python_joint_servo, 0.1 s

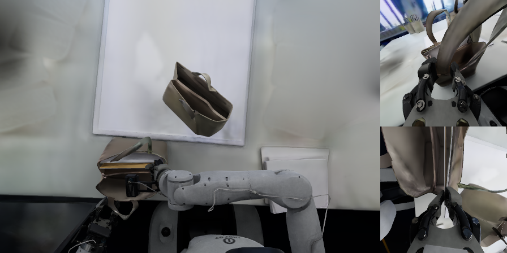R joints 13 -100 -5 -83 -9 2 65, 330 233 269, 21 40 -89, 97 5 25, 1. L joints 154 -75 -131 -123 79 -35 37, 218 375 252, 92 -38 -9, -39 -89 -24, 30. Camera 394 149 1598, 6 -4 -100, -1 -100 4
right.servo_j([0.228, -1.752, -0.084, -1.455, -0.156, 0.035, 1.135])
right.gripper.move(0.001)
left.servo_j([2.687, -1.302, -2.280, -2.149, 1.387, -0.612, 0.651])
left.gripper.move(0.030)

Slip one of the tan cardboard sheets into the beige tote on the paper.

right.servo_j([0.251, -1.745, -0.053, -1.468, -0.137, 0.041, 1.153])
right.gripper.move(0.000)
left.gripper.move(0.000)
